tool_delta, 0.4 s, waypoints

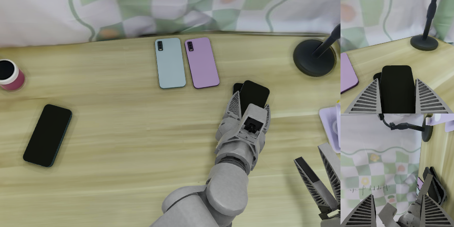R 296 610 114, -36 5 93, -2 100 -6, 94. L 221 736 274, 36 55 75, 90 0 -43, 69. Camera 773, 3 95 32, 100 -3 0

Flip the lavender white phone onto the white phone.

R500500500500500500502 L497498503501500500481
